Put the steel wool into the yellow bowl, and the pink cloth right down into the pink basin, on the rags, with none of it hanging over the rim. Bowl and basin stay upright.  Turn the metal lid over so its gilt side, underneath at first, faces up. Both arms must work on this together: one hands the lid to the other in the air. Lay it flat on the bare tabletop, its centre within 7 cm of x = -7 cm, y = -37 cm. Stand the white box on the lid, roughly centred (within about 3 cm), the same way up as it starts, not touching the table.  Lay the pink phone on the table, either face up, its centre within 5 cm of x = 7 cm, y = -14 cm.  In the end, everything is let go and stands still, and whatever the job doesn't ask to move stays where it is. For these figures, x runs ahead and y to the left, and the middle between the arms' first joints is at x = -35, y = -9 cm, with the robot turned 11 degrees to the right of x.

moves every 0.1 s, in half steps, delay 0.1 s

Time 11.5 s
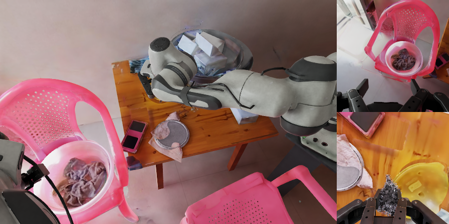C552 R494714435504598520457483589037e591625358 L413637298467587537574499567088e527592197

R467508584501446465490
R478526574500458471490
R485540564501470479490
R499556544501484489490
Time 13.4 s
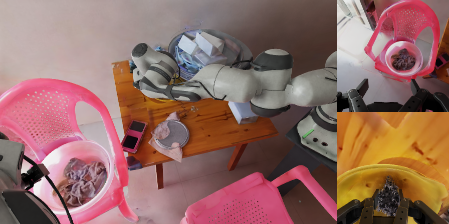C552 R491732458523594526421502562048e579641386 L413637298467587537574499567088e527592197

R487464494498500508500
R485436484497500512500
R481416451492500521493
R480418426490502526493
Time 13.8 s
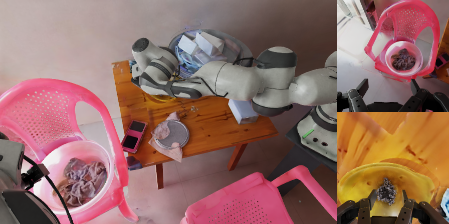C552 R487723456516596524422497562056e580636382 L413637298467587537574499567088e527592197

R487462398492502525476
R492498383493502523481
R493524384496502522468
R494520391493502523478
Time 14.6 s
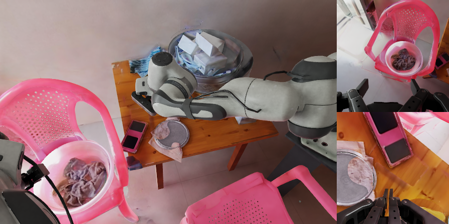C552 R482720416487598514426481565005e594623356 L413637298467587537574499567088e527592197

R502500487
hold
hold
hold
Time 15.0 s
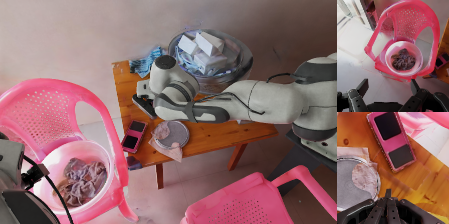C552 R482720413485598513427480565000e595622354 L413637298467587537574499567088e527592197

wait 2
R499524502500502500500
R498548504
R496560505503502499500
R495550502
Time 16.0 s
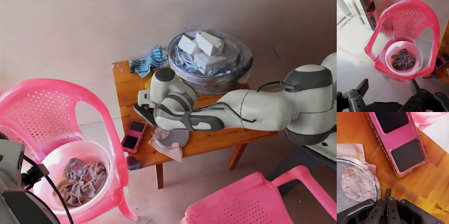C552 R482734414486598514427480566000e593629354 L413637298467587537574499567088e527592197

R519496478
R526496477
R535500473
R540500468
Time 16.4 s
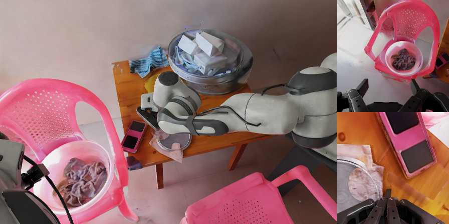C552 R486735409486598514427480566000e596628351 L413637298467587537574499567088e527592197

R541498464
R541496464
R532496475
R524496483
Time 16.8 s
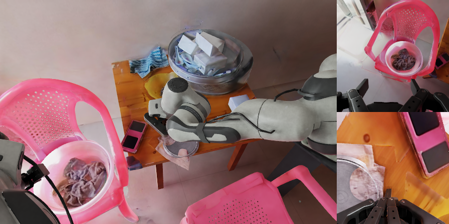C552 R494735402486598514427480566000e602624345 L413637298467587537574499567088e527592197

R508464493512510508500
R501430498522518515500
R527424457536526522514
R556444425543530525509
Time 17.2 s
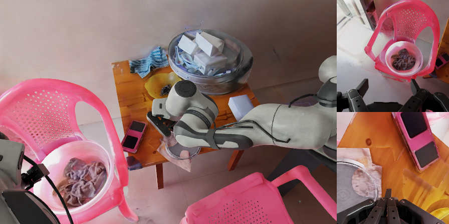C552 R495728401481596522433471568000e608623339 L413637298467587537574499567088e527592197

R572468401550530526516
R574480396545530526507
R569488402542532524519
R563492401542532524511
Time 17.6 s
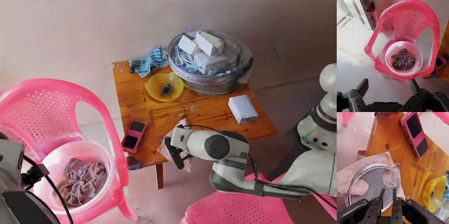C552 R510720379472577557458437565021e640640320 L413637298467587537574499567088e527592197

R549520412538530523521e552574494
R533544427534528521512e509558504
R507546461524520516516
R497536474517514510507
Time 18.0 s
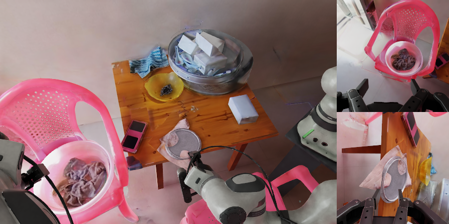C552 R520725362475556579481417553042e652655317 L413637298467587537574499567088e527592197

R500518487509506504505e483506503
R501502494e490484497
R498492499
R496494503
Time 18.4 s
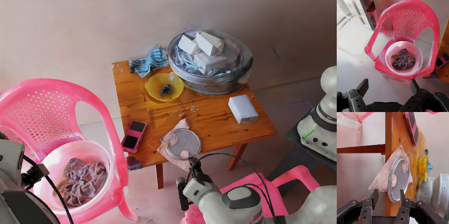C552 R520729360477551583486414549048e649658318 L413637298467587537574499567088e527592197

hold
hold
hold
hold
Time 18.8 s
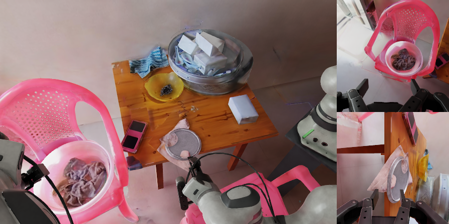C552 R520729360477550583486414548048e648658318 L413637298467587537574499567088e527592197

hold
hold
hold
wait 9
R523502511499502502495
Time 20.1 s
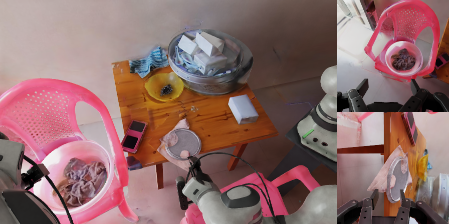C552 R520728360477550583486413548048e649658318 L413637298467587537574499567088e527592197

R547506522499504502495
R546510529500502500495e528464491
R529514527e507454495
R501516529
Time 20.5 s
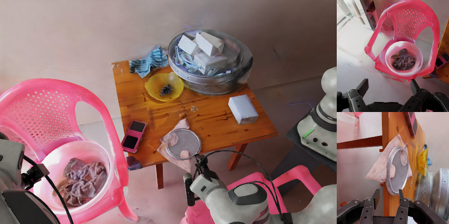C552 R527730364478549584488413547043e654657318 L413637298467587537574499567088e527592197

R491516533
R492522527e475484501
R495522524e475474501
R492516525
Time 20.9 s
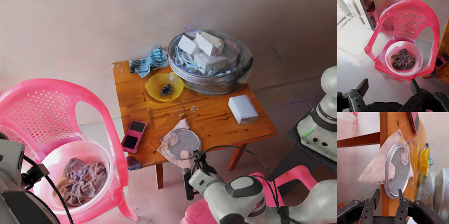C552 R526733370478549584488413548042e650653317 L413637298467587537574499567088e527592197

R492514527
R498514514500500500460
R501508503500500500460e488478501
R502502496498500499461e488472501
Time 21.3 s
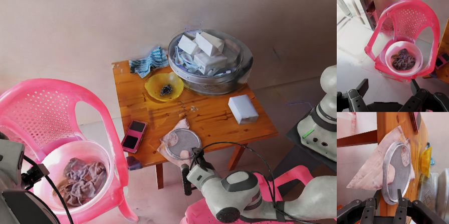C552 R525735374479549584488413548033e647650318 L413637298467587537574499567088e527592197

R501502498498500499472
R500504500497500501479
R503508499498498499479
R501508498498500499479
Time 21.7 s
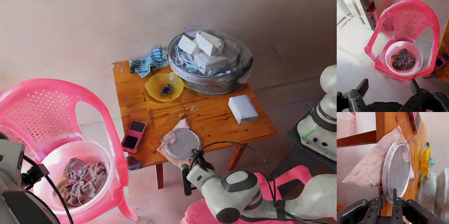C552 R525734374479549585488413548021e646647318 L413637298467587537574499567088e527592197

R501508498
R501508498
R501508498
R501508498
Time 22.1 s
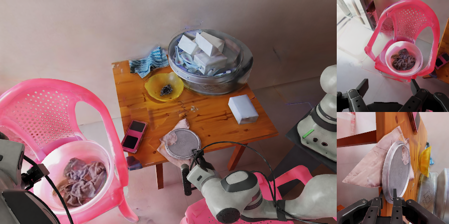C552 R525734374479549585488413548021e646646318 L413637298467587537574499567088e526591198

R500472504499496493490 L532512535495504491500
R499436511500492487490 L562524570490508484500
R497394516502488481490 L587532601488512479500
R499384520506488478483 L585530600488510479500
R504404520511480463486 L587530597489510477500
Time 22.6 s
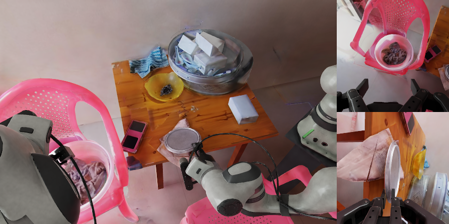C552 R524720377479550584476414545012e647638318 L426642312480592533578495563088e518584201

R508424520515474450489 L588530600486510478500
R507442517517472446490 L587530601486512478500
R508450515520474445490 L588532600486512478500
R510464511520474445490 L586530599489510477500
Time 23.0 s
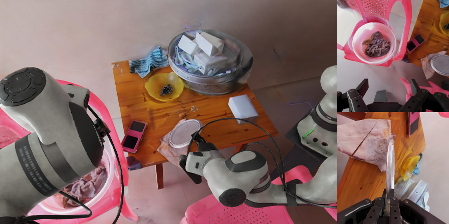C552 R525705380481548586440425529010e647626320 L445649332497597525581488557088e505573212

R507468512520472445490 L586530599487510476500
R507470512518472444490 L588530600486512478500
R509470513518474444490 L587528601486512478500
R510472511518474444490 L588528600488510479500
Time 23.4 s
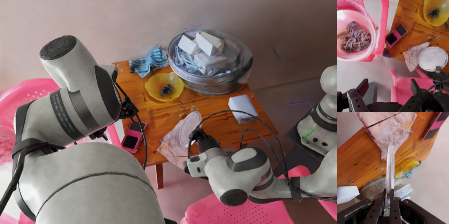C552 R526699382482544588411455504010e647619322 L464656353515598515583479551088e492566232

R508472511520474445490 L586528599486510478500
R509472513520472445490 L588530600486512478500
R509472513518472444490 L589530600487512476500
R509472513517474446490 L589532596487510476494
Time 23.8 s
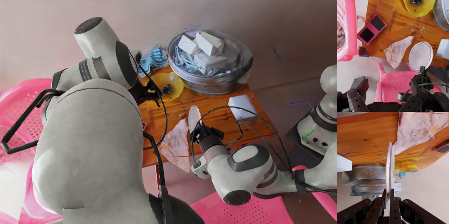C552 R528694384481538590402495482010e646612325 L482663373531595504583470546088e481567257

R510472511519474447490 L592534590486510478494
R509476509516476452490 L596536586486512478477
R509480509513480460490 L598540582486512478482
R505484507508488475490 L585536567489510481471
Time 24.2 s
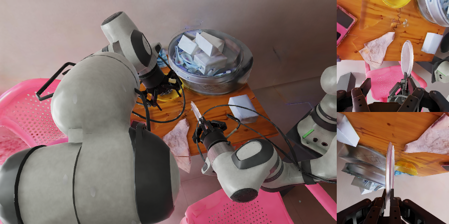C552 R529690386479535591412533467010e647605329 L502672391547588492581461543075e474576281

R504488506507492486490 L573530557490508484481
R503492504506494487490 L549518537494506490481
R505492504506494487490 L534512527495504493487
R503494504502496492490 L513504511
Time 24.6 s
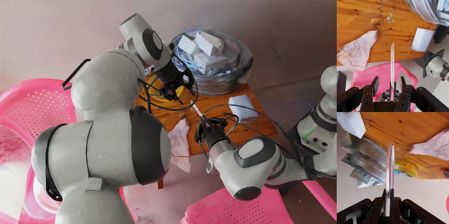C552 R530688386478534591419545463010e647602331 L516678401555582484579455541047e472588297

R501496503 L504498502
hold
hold
hold
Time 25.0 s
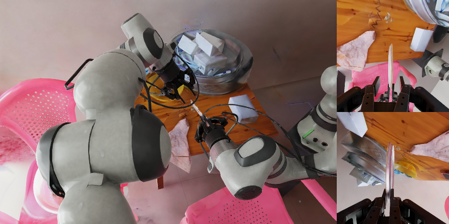C552 R530687387477534591420547463010e647601331 L517678402555582483579455541045e472590298

hold
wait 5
L507516495500500500495
L516532490500500500495
L521542488501500498492
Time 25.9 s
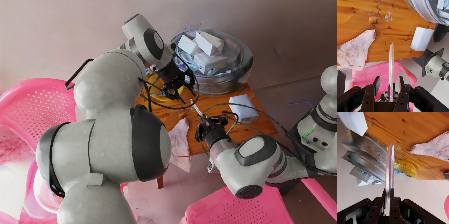C552 R530687387477534591420547462010e647601331 L518680401555582483579455541042e472590298

L520538490
L513532491503500499492
L512528493
L510516498500498500465
